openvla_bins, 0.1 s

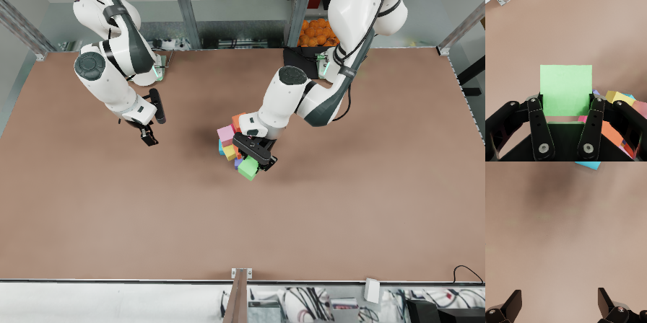R -347 -108 805, 2 33 94, 34 89 -31, 88. L 29 17 740, -25 62 74, -79 -57 21, 55. Camera 935, -2 -33 -94

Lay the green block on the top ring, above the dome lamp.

128 128 128 128 128 128 255 119 108 130 128 126 122 41
